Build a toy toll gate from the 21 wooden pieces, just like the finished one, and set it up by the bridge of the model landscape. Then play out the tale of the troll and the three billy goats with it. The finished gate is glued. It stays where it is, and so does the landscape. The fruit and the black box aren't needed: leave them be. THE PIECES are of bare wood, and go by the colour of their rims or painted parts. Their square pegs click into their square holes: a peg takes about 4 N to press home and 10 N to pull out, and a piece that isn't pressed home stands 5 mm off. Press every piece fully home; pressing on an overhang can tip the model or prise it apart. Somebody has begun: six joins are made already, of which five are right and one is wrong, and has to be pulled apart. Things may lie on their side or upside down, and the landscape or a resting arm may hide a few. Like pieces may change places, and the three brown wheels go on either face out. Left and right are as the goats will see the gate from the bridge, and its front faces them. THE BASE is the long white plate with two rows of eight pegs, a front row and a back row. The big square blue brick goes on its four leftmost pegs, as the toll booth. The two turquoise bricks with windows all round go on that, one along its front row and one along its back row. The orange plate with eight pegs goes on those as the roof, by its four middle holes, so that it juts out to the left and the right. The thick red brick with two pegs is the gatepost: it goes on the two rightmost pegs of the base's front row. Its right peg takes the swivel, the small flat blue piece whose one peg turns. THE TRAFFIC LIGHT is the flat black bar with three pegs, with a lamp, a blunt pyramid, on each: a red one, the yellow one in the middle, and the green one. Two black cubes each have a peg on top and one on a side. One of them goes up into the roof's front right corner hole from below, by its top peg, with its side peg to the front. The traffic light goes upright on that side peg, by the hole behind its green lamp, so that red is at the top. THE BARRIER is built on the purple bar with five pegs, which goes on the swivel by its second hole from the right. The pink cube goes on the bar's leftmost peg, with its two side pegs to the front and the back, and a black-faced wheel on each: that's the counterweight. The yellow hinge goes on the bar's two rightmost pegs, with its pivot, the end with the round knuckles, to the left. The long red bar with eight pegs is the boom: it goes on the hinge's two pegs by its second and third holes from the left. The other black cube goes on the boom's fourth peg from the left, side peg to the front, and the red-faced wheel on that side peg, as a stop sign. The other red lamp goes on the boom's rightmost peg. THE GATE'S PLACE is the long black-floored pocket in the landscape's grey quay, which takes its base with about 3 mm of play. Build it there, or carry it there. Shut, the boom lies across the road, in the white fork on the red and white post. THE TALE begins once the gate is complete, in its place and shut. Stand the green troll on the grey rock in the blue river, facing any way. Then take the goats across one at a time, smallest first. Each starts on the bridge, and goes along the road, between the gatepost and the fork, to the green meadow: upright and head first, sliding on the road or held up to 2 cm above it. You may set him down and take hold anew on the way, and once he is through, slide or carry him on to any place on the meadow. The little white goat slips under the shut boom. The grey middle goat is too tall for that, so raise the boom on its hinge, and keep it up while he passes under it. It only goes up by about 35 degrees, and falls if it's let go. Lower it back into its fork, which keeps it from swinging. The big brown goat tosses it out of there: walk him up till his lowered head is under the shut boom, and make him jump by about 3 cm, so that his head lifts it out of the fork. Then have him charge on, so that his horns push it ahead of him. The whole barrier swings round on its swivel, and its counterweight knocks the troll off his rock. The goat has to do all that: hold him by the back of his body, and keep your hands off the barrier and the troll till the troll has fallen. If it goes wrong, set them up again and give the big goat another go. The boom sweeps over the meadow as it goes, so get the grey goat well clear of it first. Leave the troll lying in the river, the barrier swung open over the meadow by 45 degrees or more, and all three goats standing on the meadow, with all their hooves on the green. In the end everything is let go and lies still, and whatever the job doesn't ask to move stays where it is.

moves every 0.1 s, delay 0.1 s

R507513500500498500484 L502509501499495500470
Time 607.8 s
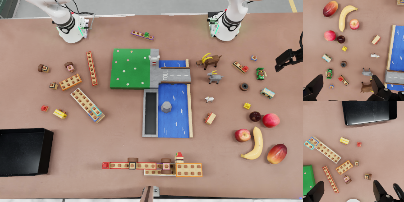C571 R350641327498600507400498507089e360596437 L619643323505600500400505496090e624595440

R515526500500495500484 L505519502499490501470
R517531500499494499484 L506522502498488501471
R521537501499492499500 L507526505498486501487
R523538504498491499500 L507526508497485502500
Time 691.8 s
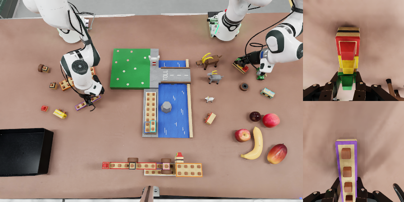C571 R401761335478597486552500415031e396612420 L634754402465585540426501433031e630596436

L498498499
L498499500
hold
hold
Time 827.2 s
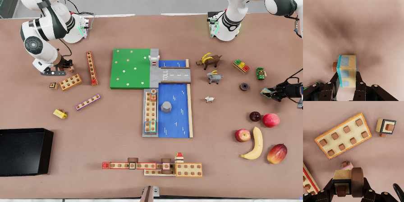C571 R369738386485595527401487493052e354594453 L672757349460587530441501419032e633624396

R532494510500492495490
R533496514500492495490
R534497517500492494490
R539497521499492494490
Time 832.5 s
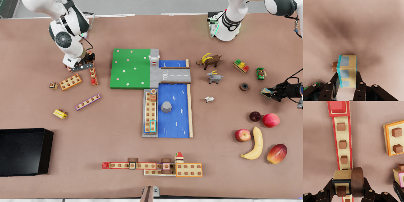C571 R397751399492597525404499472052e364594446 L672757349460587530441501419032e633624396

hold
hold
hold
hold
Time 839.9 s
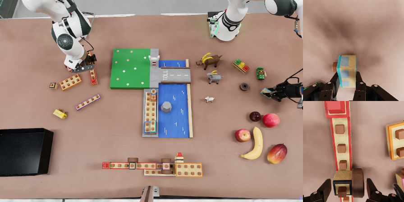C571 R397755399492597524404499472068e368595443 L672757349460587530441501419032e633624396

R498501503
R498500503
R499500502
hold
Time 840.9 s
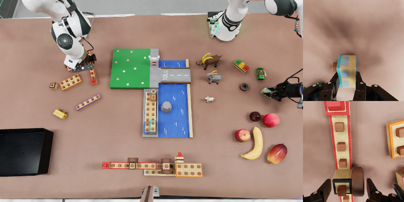C571 R396755400492597525404499472068e367595444 L673757350461587531441502419032e633623396

R502467490 L490465495
R503460486 L482459494498499503490
R507460485 L466455494498498505490
R510462485498501500500 L455453495499498506490
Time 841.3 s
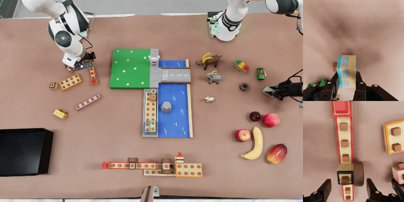C571 R397747399492596526404500471068e361594448 L674754350461587532441504419032e633622398

R509471487 L455458497499498506490
R516475488494499503500 L449462500500498506490
R522477488490497504500 L446465502501497507490
R528477488487496505500 L442466503501497508490
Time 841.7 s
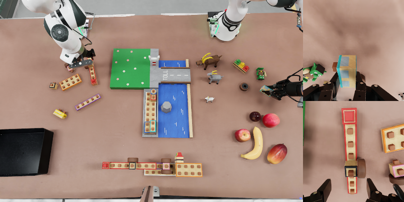C571 R402737396492597521404498471068e355593455 L663746349458584534442504419032e630618401

R524481490490497504500 L451469502500497507490
R528482490489496503500 L448470500499497508490
R530484489488496503500 L444469500500496509490
R535483489486495504500 L437468499500495510490
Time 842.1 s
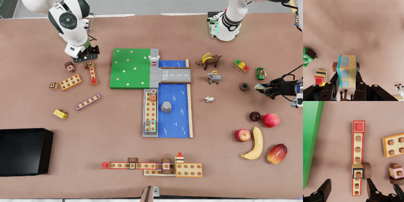C571 R408732394488599511406492468068e354593459 L654743350456582537443505418032e628615403

R531487491488496503500 L445471497499495510490
R533489491487495502516 L442471496499495510490
R534490490486495502516 L439470496499494512490
R538490489485495503515 L434469496499493512490
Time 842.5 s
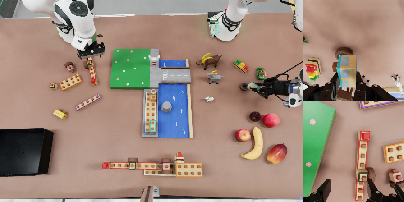C571 R415728393484599498408485465075e354593461 L643740351452578540443507418032e626614405

R533492492488496502500 L443471496499494511490
R534492492488495502500 L442470496499494511490
R536494491488495502500 L439468496500494512490
R539494491486494503500 L434467496500493513490
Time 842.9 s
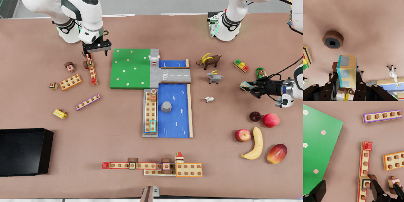C571 R423724391482597483410477464084e356593463 L631737351447574541445507417032e624612407

R535497493490495502500 L443469496499494512490
R537499494490495503500 L442469497500494512490
R538501493490495504500 L440468497500494512490
R542501492488495505500 L436466497501493513490
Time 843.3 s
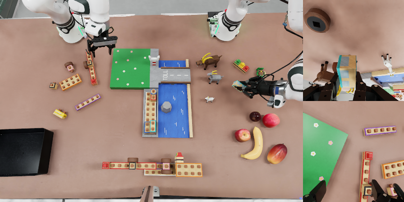C571 R430720390481593469412470464084e358593464 L619735351442570542446507416032e622612407

R537504495491496505500 L444468497500494512490
R537504496491496505500 L443467498501494512490
R537503495491496506500 L441466498501494512490
R540502494489495507500 L437465498502493513490
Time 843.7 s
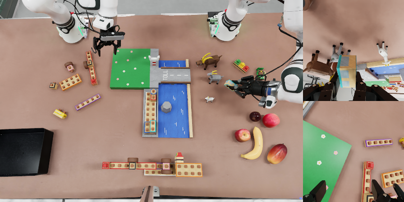C571 R438717388479587456415462464084e362593463 L607732351437564544448507415032e620612408

R535504496492496506500 L445467497501494512490
R538505498492496506500 L445466498501494512490
R539505498491496506500 L443465498502494512490
R542504498489495506500 L438464498502493513490
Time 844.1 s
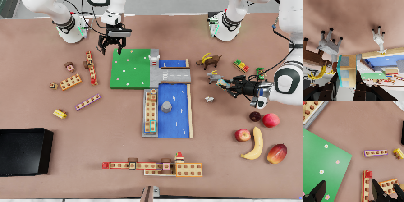C571 R444714387477580445418454466084e368593461 L595730351433559545450508414032e618612408

R537507500492496505500 L447466498501494512490
R538508500492496505500 L446466499502494512490
R539507499491496506500 L444465499503494512490
R542506499489496507500 L439463498503494513490
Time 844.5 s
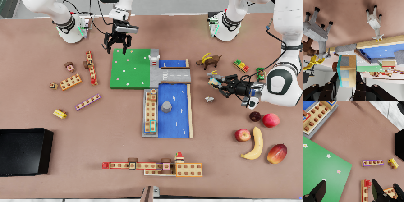C571 R452711385476571434421446470084e373594457 L583727351428552546451509413032e616612408

R538509501492497506500 L448467498502494511490
R540511502492496506500 L447467498502495512490
R541510501491496506500 L446466498503494512490
R543509500490496507500 L441465498504494513490
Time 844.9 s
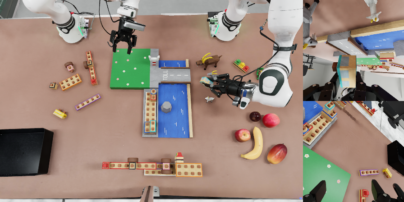C571 R459708384475561425425438475084e380596454 L571723352424546546453510412032e614612408

R537512502493497506500 L451469498503495511490
R539513502492497506500 L449469498503495511490
R540512500491497507500 L447469496503495512490
R543511500489496507500 L442467496504494513490
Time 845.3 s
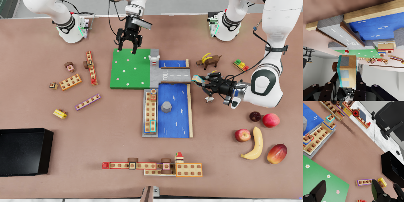C571 R467705383475550417429432480084e388598450 L559720352421540546454511412032e612612408

R538515502493497506500 L451471496503495511490
R539516502492498507500 L451471496504496511490
R540514500491498507500 L449469494504495511490
R544512498489497508500 L444467493504495512490
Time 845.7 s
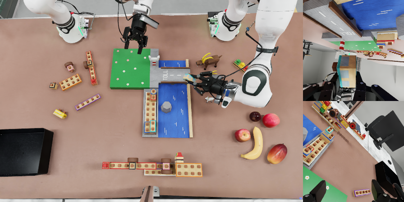C571 R475702382476538411434426487084e397602448 L547717353418533546455513411032e610613408

R538517499492498507500 L452469493503496511490
R538518497492498507500 L450469493503496511490
R539516493491498508500 L448469491503496511490
R543514490489498508500 L444467491504496511490
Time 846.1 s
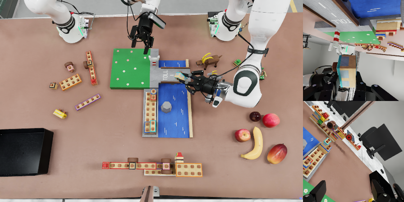C571 R485698380477524406438422496084e406608446 L534714354415525546456514411032e607614407

R536517493492499508500 L453470492503496510490
R531520488493499509500 L451470492503496510490
R526520482492499510500 L449469491503496510490
R524518475491498510500 L444467491504496511490
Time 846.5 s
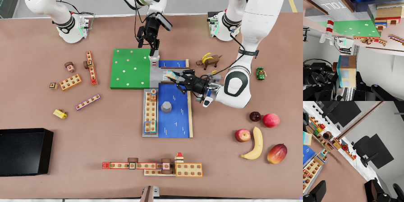C571 R492696377477513403440420503084e413613445 L524711354413519546456516411032e604616407

R519520480493499509500 L453470491502496509490
R513523479496499508500 L452471491502496509490
R508524480499500507500 L454472490502496509490
R505523481500499507500 L455471489502496508490
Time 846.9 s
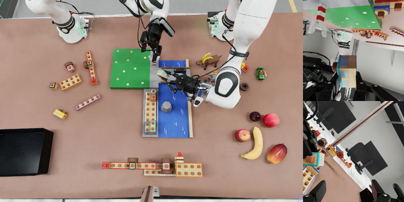C571 R495695369478503403443419510084e417617443 L512708355412513546456517412032e601618406

R504523483501499507500 L459473490502496508490
R506525489502499506500 L463474490501496507490
R508527494503499505500 L467474490501496507490
R509529498503498505500 L471475490501495506490
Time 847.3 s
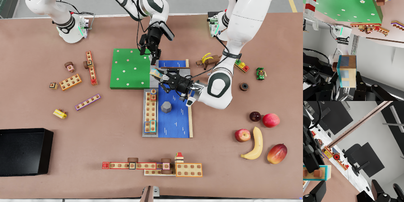C571 R494693364477500403444418513084e418618442 L504706355412509547455518412032e599620405

R510529499504498505500 L474475490500495506490
R510529499504498505500 L476475490500496506490
R510529499504498505500 L477475491500496506490
R508526499503499504500 L477475491500496506490
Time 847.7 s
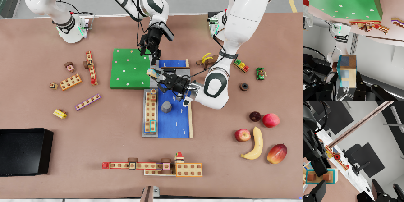C571 R495696364478501402446417511084e418619442 L499705354412507546456518412032e597621404

R506519498502499503500 L476476491500496506490
R504511498 L479477491500496506490
R502503499 L481477491500496505490
R501497500 L484478491500496505490
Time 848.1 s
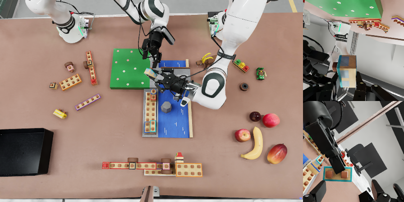C571 R496702364479502402448415510084e421622441 L497705354412506546455518412032e597622404

R500495501 L485478491500496505490
R499496502 L486477491500496505490
R498497502 L486477491500496505490
R497498502 L488480493500496504490
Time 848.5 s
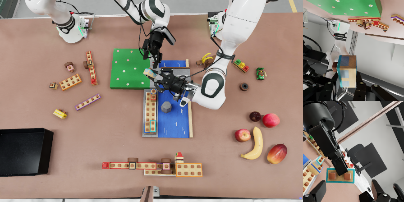C571 R497701363478502402448415510084e421622441 L496703353411505545456518412032e596622404

R497498502 L492485496500498503490
R497498502 L498491499
R497498502 L502495500
R497498502 L504497500
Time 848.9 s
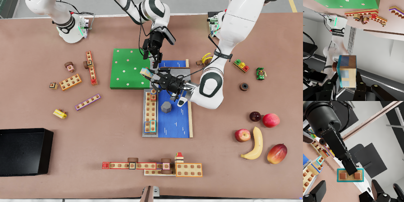C571 R497701364479502402448415510084e421622441 L493700352410502544457517411032e596622405

R497499501 L504498500
R497500501 L503498501
R497501500 L502499503
R498501500 L502500503
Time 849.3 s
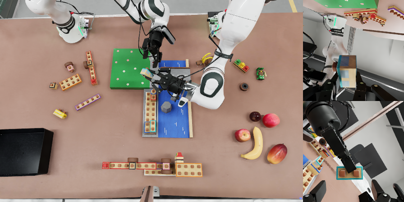C571 R497700364479502402448415510084e420621441 L493699351410503543458516411032e596621405

L501500503
L501500503
L501500502
hold
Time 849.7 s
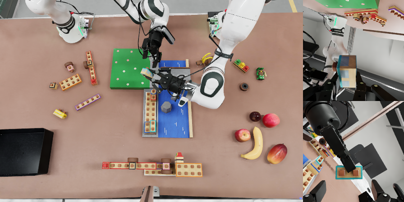C571 R496701364479502402448415509084e420621441 L493699352410502543458517411032e596621405

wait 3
R499501492
R498501484
R498501477499501500500
R498500474
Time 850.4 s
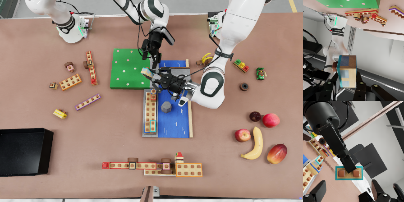C571 R495701362479502402448415510084e420621441 L494699352410502543458517411032e596621405

R501500479
R503500481
R504500483
R504500484
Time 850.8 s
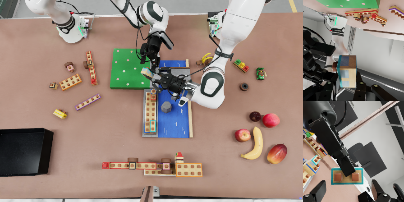C571 R493701356477502403448415510084e420621439 L494699352410502543458517411032e596621405

R504500484
R505499485
R505499488
R506499488
